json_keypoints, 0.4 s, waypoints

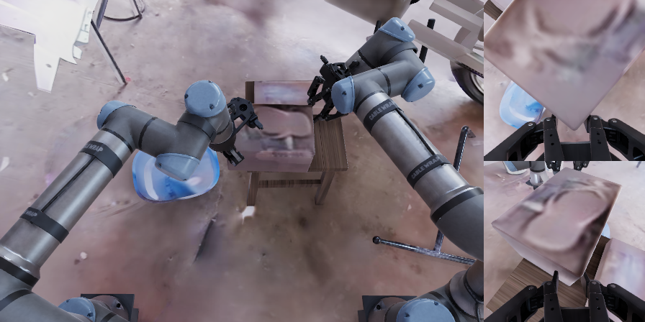R 548 -179 483, -25 56 -79, 87 48 6, 39. L 421 54 489, 8 -10 -99, -77 -64 0, 41. Camera 0 3 1381, 41 1 -91, 1 -100 -1
{"right": {"points": [578.8, -246.9, 577.7, 522.7, -193.5, 481.3, 574.2, -165.1, 485.2]}, "left": {"points": [411.0, 66.0, 607.6, 397.2, 34.2, 488.8, 443.9, 73.5, 488.5]}}

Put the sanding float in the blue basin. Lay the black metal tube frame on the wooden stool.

{"right": {"points": [581.7, -251.3, 579.7, 514.2, -203.9, 482.6, 588.8, -162.5, 488.6]}, "left": {"points": [406.5, 70.5, 610.5, 384.2, 29.6, 491.8, 449.9, 85.0, 491.5]}}
